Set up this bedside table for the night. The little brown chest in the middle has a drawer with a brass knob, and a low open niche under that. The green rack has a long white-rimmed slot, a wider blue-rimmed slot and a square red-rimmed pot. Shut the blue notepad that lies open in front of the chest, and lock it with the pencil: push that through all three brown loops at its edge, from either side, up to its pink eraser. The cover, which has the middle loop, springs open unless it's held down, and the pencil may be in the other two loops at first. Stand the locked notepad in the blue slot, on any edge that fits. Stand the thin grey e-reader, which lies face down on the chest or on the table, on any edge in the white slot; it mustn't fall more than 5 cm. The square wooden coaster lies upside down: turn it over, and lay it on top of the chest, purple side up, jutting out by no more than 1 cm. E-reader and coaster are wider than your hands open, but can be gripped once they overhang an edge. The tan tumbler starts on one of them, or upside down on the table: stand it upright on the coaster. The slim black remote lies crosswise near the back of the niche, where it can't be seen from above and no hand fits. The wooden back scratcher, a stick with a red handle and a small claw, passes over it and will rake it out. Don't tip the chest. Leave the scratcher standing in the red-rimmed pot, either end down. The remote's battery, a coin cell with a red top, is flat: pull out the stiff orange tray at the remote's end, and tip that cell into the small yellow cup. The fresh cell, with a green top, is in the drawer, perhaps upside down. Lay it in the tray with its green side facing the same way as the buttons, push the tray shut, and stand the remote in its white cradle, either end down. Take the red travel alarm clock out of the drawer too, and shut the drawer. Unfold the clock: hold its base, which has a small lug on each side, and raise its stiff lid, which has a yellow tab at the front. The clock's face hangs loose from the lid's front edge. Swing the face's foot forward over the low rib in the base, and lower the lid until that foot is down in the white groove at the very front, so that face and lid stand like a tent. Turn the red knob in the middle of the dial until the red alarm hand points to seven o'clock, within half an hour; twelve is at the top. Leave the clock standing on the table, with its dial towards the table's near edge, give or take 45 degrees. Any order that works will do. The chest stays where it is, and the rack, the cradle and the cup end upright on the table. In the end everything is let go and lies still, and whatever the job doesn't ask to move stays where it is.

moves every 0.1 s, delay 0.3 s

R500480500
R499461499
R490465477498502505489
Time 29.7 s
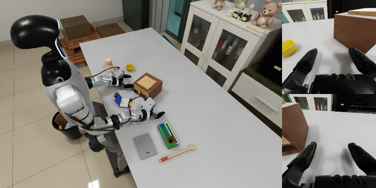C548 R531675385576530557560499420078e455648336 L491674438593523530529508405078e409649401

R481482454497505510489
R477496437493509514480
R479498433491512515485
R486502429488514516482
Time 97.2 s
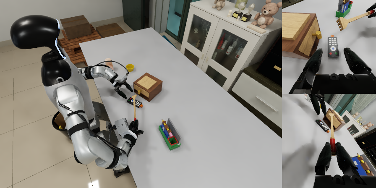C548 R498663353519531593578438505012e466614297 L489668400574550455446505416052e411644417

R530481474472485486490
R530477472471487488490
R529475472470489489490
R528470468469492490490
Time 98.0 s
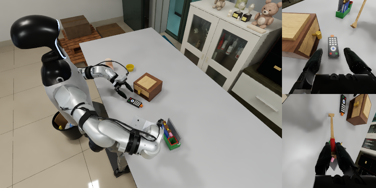C548 R517651335500583555539449577012e479603306 L489668400574550455446505416052e411644417

R529460462477526492490
R529465467483532493490
R529468473488535492490
R527476479492536493490
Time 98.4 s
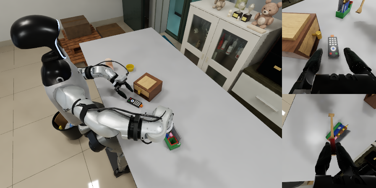C548 R527637321513597520543476587012e481595310 L489668400574550455446505416052e411644417

R525480484494535493490
R518490497497530495490
R510496504499525496490
R505502513501520498490
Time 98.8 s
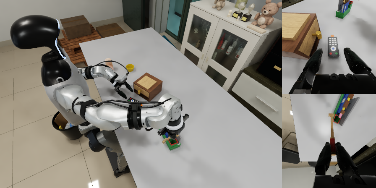C548 R536628311524597496571486568012e482590312 L489668400574550455446505416052e411644417

R503504518502518499490
R503501514502512499490
R503497509502506498490
R503495504503502498490
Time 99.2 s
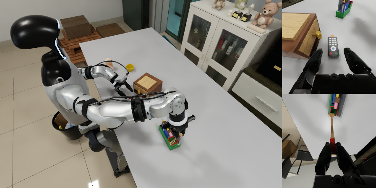C548 R538629312523596484588487546012e483590314 L489668400574550455446505416052e411644417

R503494504503501498490
R503494504503500498490
R503494504503500498490
R502494504503500498490
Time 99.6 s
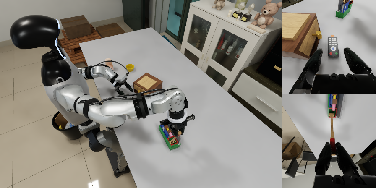C548 R538630314521596482591487539012e484591315 L489668400574550455446505416052e411644417

R502495504
R501497502
hold
hold
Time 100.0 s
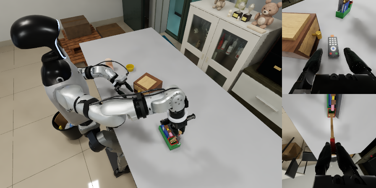C548 R539629314522596483591486539012e484590315 L489668400574550455446505416052e411644417

hold
R500502501500499499490
R500505501499498499490
R499507501
R498508501499498499490
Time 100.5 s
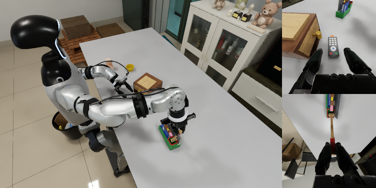C548 R539629314523596484591485539012e484590315 L489668400574550455446505416052e411644417

R498508500
R499509501
R499510501
R499510499
